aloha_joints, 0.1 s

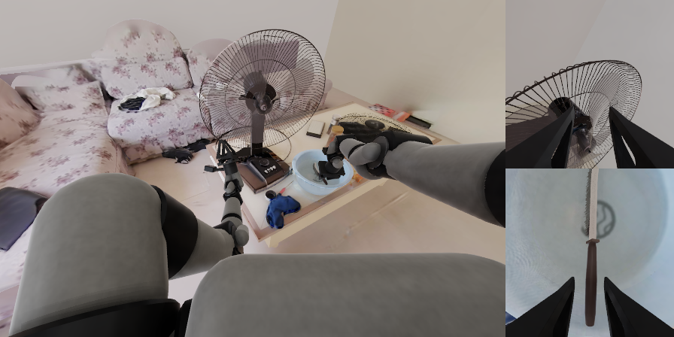R joints -47 -2 23 -19 -18 51 -16, 603 -269 106, 24 2 -97, -5 -100 -4, 34. L joints -4 -17 17 -56 86 11 -75, 647 190 281, 64 27 72, -77 17 61, 40. Torso joints 440. Base. Camera 63 62 706, 71 1 -70, 0 -100 -1
[-0.078, -0.293, 0.292, -0.986, 1.504, 0.198, -1.312, 0.44, -0.826, -0.031, 0.404, -0.335, -0.311, 0.887, -0.274, 0.38, 0.440, 0.000, 0.000, 0.000]

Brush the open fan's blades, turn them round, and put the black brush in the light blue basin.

[-0.066, -0.300, 0.293, -1.005, 1.501, 0.202, -1.305, 0.45, -1.026, 0.003, 0.486, -0.052, -0.341, 0.740, -0.241, 0.38, 0.435, 0.000, 0.000, 0.000]
